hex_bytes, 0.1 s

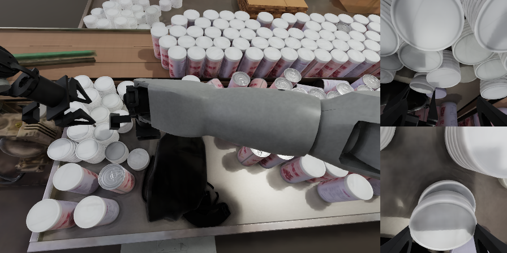R -109 520 260, -11 98 16, -15 -17 97, 64. L -267 426 261, 38 91 14, -36 0 93, 75. Camera 550, 5 89 46, 100 -6 0

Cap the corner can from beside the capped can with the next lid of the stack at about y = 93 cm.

7F180A80E8008008005538008008008008008002CA
